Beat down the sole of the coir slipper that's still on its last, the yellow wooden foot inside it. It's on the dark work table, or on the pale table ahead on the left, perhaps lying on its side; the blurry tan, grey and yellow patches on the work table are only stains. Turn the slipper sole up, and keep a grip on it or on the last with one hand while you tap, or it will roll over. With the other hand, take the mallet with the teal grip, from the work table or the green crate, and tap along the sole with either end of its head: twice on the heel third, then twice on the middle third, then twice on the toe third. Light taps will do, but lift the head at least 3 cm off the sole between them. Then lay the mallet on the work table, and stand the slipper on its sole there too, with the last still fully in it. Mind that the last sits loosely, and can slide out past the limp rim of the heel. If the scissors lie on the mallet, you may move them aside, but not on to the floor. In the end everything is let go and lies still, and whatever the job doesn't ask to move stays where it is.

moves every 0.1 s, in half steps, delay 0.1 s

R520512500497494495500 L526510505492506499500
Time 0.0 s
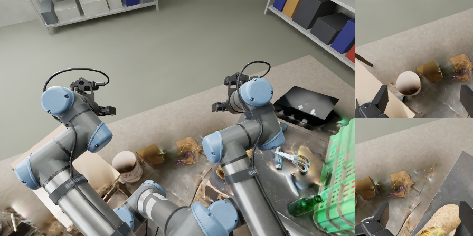C554 R548666381498587549600499507088 L418663373496587550600501506087

R543524499491488492500 L551518511484510497500
R575546499486476487494 L591532516474520497500
R592556498484472487494 L611540516470524499500
R611568493484466487491 L634548512467528502500
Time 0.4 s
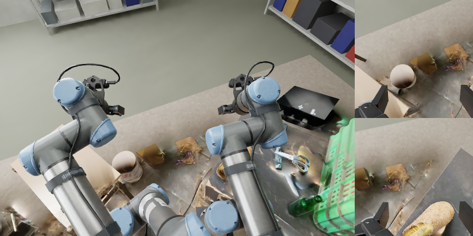C554 R557671381498590544598494517085 L429667375500592540600500498087

R616572488486466489500 L639550508468528507500
R619578484485464491494 L642554503472528509500
R617580484487466494500 L641558496476526510500
R617582484485466493494 L638562490481524507500
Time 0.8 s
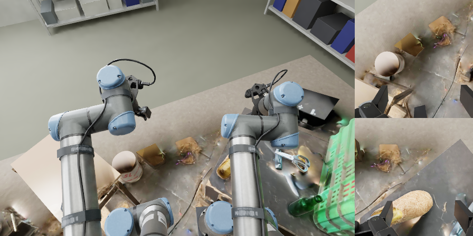C554 R578684378496594534592490539078 L454676376502598521598502480087

R617582484487466496500 L637564486485524505500
R617580484487464496494 L633568481487524504500
R619576484489462496500 L634570477489524502500
R618574486487460494494 L632572475492522499500
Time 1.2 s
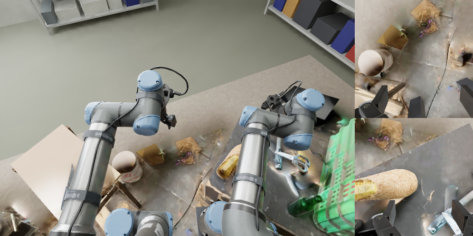C554 R600700375492597524580492559072 L480688374501599511594503465087

R620574487487460494500 L633574473492520497500
R622572487489458496500 L633574471492520497500
R624572485489458496500 L633572471492520497500
R622572485490456498500 L633570471495522495500
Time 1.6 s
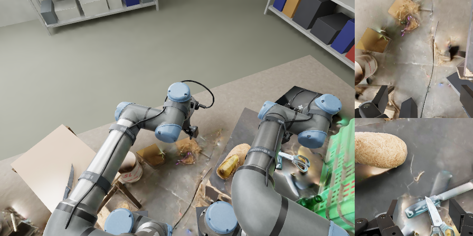C554 R619711373490598515564494576067 L501700369504600507589500454087

R623572483490456498500 L635568471497520495500
R615572484492458499500 L635566471496522497500
R604570484492462499500 L635566471498522500500
R582570486496470499500 L635566471500522500500
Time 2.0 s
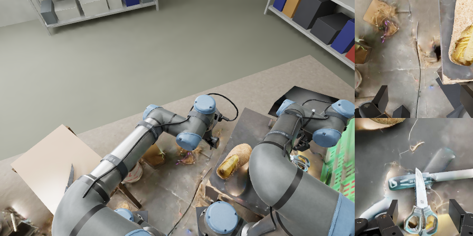C554 R643726370488599506538499592067 L528714363507600503581496441087

R565568489498476500500 L635568469500522502500
R534564494500488500500 L625568469501520504500
R516558499 L617570468501520504500
R502534498 L590572473504516503500
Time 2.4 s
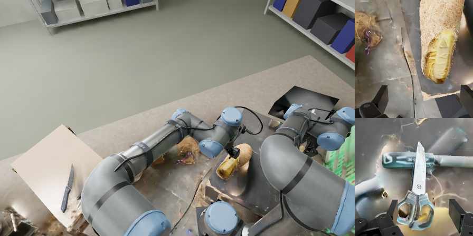C554 R654738368488599503526500597067 L552726358505600502572498431087

R500516500 L573572478504512503500
L537566488502506502500
L516562493
L500536500
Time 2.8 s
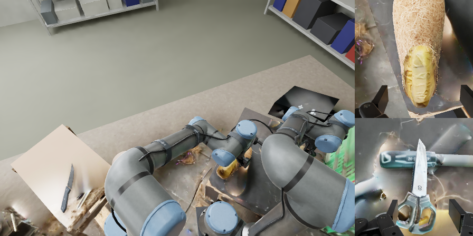C554 R654741368488599503526501597067 L564738354504600503567500426087

L500518500
hold
hold
R498522500498502498500 L492518513486498501500
R494544499497504493500 L482536523469496501500
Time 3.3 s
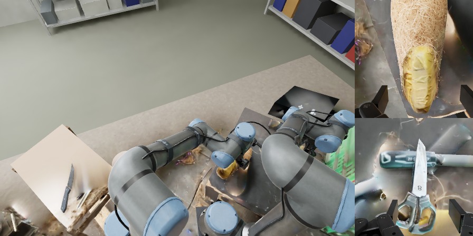C554 R654741368488599503526500597067 L564742354504600503567500426087

R492574499495506493500 L494552513473498516500
R490586498495506493500 L516560491490504531500
R492584499 L517572483501506527500
R494574499 L502580488502502513500
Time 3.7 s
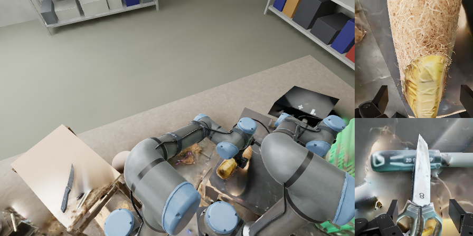C554 R652754368492600501529502596067 L564752355492599490568498426087

R496556499 L491570492
R496546499 L495556493
R498528500 L497532495
R500520500 L498518498
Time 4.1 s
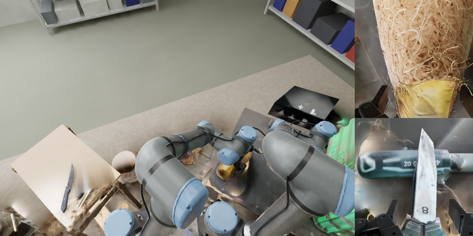C554 R651764368492600501529502596067 L563763354490599491568500426087

R500508500 L498508498
R500504500 L500510498
R500502500500498500460 L500506498498500500460
R500502498500498500460 L500504500498500500460
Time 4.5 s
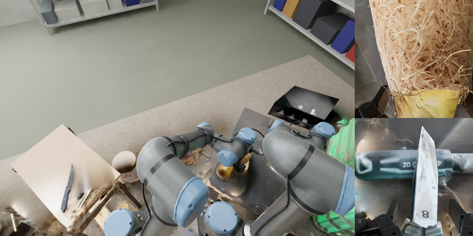C554 R651766368492600501529502596067 L563766354490599491568500426087

R500502498500500500460 L500502500500500500460
R500500498500500500460 L500502500500500500460
R500500500500500500463 L500502500500500500460
R500500500500500500469 L500502498500500500460
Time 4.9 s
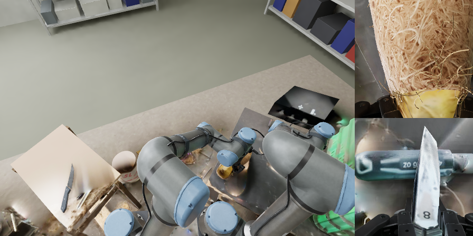C554 R651766368492600501529502596031 L563766354490599490568500426061

R500500500500500500469 L500502498500500500460
R500500500500500500469
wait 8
R502478498 L498478500
R502456498 L498456500
R517446509500522498490 L502432521511502494490
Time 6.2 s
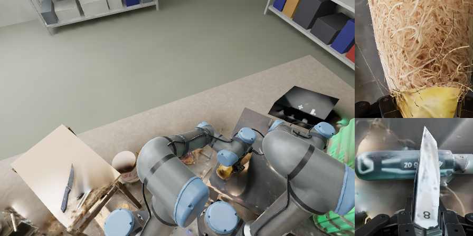C554 R651764368492600500529502596031 L563764353489599490568500426061

R531456518498544498490 L508424544525504486490
R544476528497566495490 L507434576543506475490
R548490529495570495490 L504448590554506469490
R547508533491572492490 L499456599561504464490
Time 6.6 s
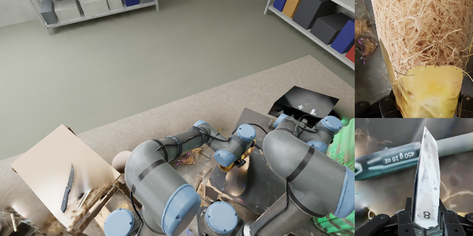C554 R657757371494600501554502584031 L564753362500600507566506425061

R546516537489570492490 L495454597561502464490
R540524538490568490490 L484454593561500464490
R538520535492566490490 L476452587563500466490
R532516528493558493490 L464450579563498466490
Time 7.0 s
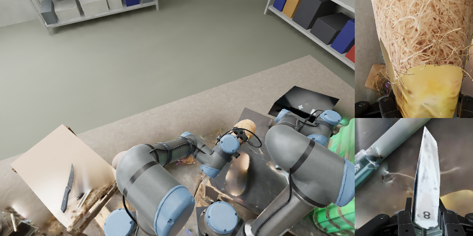C554 R664760377499600497583503556031 L563747377519590540567518428061

R528512523495552495490 L457452572561498466490
R520520516496538497490 L450452564561496466490
R516526513498528498490 L449452558562496468490
R507532505498512498490 L447454556562496470490
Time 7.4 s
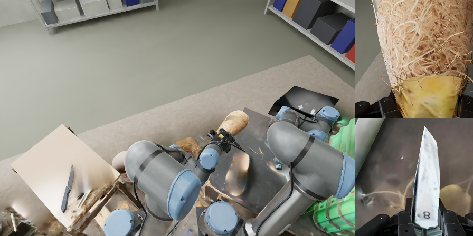C554 R669763382501600493597501524031 L554737392537557574574530440061

R506528503 L449458556564498471490
R500518498500500500535 L457468559564498471490
R500508498500500500535 L465478563566496473490
R500502498500500500535 L472490566565496475490
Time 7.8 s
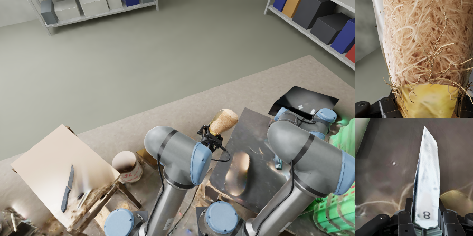C554 R670767382502600493598500520034 L546731402542515589581537455061

R500500498500500500528 L476500567565494477490
R500474500500500500513 L480508566565494477490
R500450500 L481510562565492475490
R487434504514510500494 L482510554565492475490
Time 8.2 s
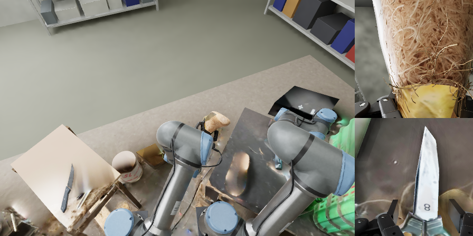C554 R670767382501600493598500520066 L542730413539477589588539472061

R473438505531522499500 L481508547564490473490
R451450501550534503493 L479502537562490472490
R441460498560538505500 L475496528562490472490
R433468498562538505495 L473492516556490473490
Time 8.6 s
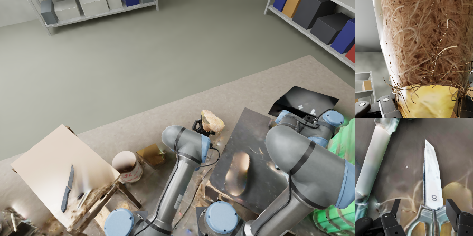C554 R664756383501599514600498506058 L538732422525433570595529494061

R433468502559536502500 L474490508551490475490
R431474510549534497500 L476490500543492475490
R430482516542532493500 L476490496538494478490
R436486517532526491500 L477492494532496481490
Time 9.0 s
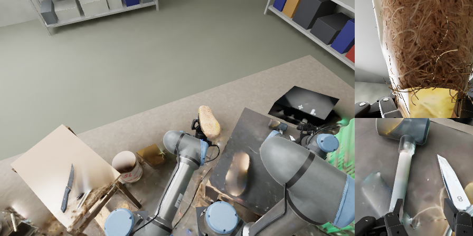C554 R651751384508588547599500483055 L534730423509411546599514507061

R447486513525522494500 L479492494527496483490
R471490505513512496500 L483494493521496485490
R487496502504506499500 L487496494516496489490
L493498495509498495490
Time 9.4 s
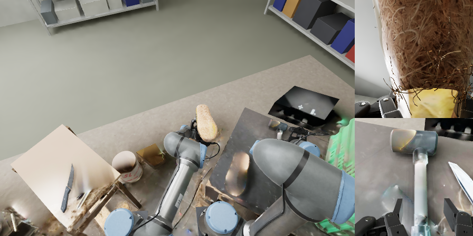C554 R643749386517580557596500471055 L531729422499405531599502510061

hold
hold
L500496502
L500496502
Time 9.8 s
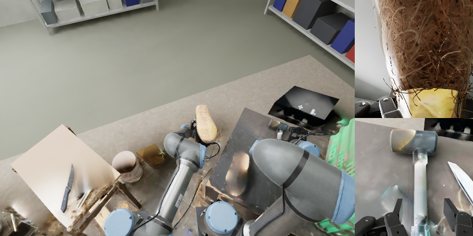C554 R643749386517580557596500471055 L530729422497404528599501511061

hold
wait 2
R504522513
R506546525500504498500
R513568541
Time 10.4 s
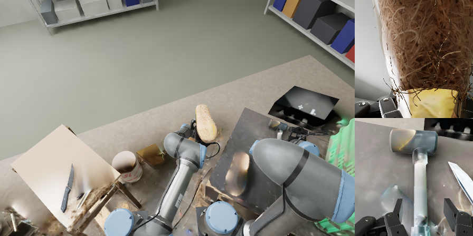C554 R643751387518580557596500471055 L530729422497404528599500511061

R514570545
R515560541
R511546532
R505524517500500500460
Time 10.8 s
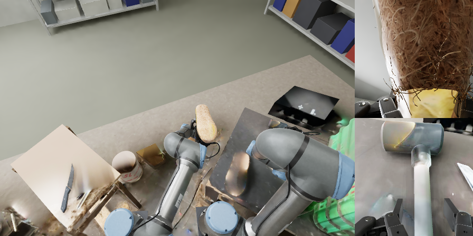C554 R645763394519580557595499469055 L530729422497404528599500511061

R503512509500500500460
R500502502500500500460
R502502500500500500460
R500502500500500502473
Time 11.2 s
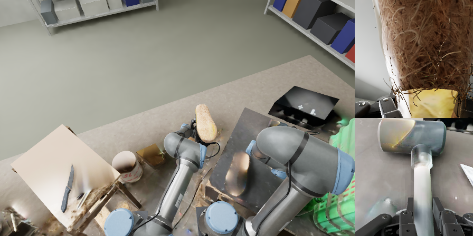C554 R646765396519580557595499469028 L530729422497404528599500511061

R500502500500500502473
R500502500500500500473
hold
hold
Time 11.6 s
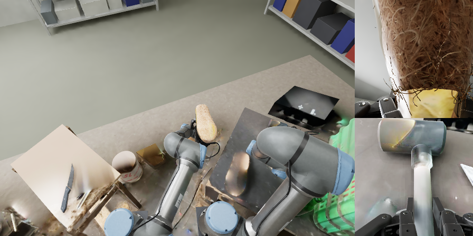C554 R646765396519580557595499469028 L530729422497404528599500511061

hold
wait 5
R500474500
R500448500
R478416512494490509490
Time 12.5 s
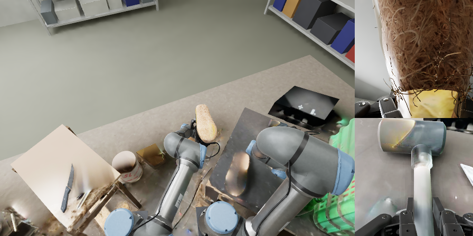C554 R645763395519580556595499469028 L530729422497404528599500511061

R455406525488480520490
R411410535479462537490
R386426537475454548490
R367426531474452556490
